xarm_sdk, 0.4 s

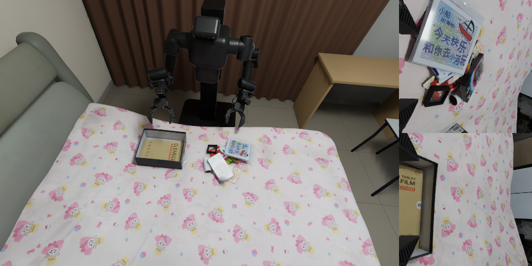R 474 -228 270, 78 13 -61, 16 -99 0, 108. L 260 226 116, 80 -17 -57, 6 -93 35, 96. Camera 1249 140 1185, -64 -10 -76, -16 99 0
right.set_servo_cartesian([473.9, -227.8, 269.7, 179.8, -52.6, 9.6])
right.set_gripper_position(850)
left.set_servo_cartesian([260.2, 226.3, 116.0, 148.2, -47.7, 28.0])
left.set_gripper_position(758)

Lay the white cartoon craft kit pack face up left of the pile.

left.set_servo_cartesian([265.4, 231.7, 91.1, 126.2, -25.5, 61.0])
left.set_gripper_position(549)
